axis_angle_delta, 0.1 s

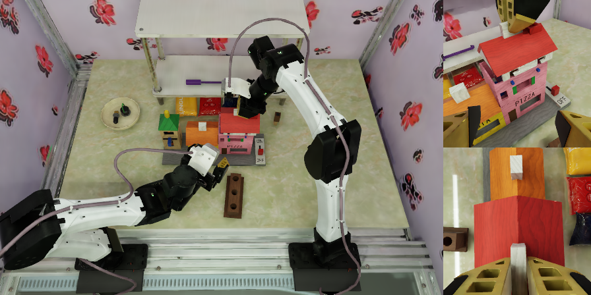R 378 -68 206, 1 46 -89, 100 -2 -1, 10. L 239 13 191, 82 -50 -27, -54 -84 -10, 61. Camera -166 -4 952, 49 -1 -87, -1 -100 0

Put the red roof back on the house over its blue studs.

right position: 0.1 0.1 -0.2; rotation: -0.23 0.96 0.15 0.3; gripper: 0.0
left position: 0.0 0.0 0.0; rotation: -0.85 -0.49 0.20 0.1; gripper: 6.0
